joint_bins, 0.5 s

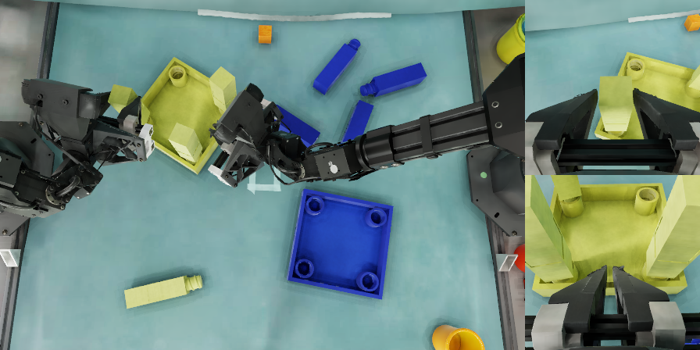R joints 1 32 18 69 -30 -45, 86 80 41, 46 70 -54, 84 -54 0, 4. L joints -18 -5 57 66 69 -139, 105 223 119, 84 -19 -51, -22 -98 -1, 36. Camera -131 7 668, 21 -1 -98, 0 -100 1

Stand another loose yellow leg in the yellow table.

128 128 128 128 128 128 17 167 97 113 72 92 213 197
